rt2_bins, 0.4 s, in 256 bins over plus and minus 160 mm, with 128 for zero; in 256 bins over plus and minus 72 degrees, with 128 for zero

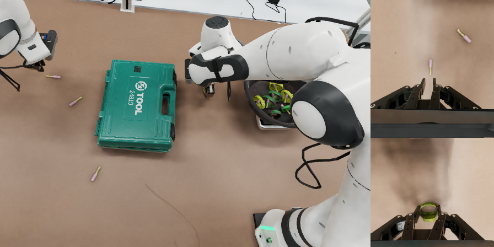R 546 -295 15, 0 -17 -98, 100 -1 0, 46. L 574 329 65, 1 0 -100, -100 4 -1, 23. Camera -1 -2 851, 42 -20 -89, -6 -98 20

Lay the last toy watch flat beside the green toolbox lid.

0 128 128 138 128 128 128 240 128 128 128 128 128 128 190
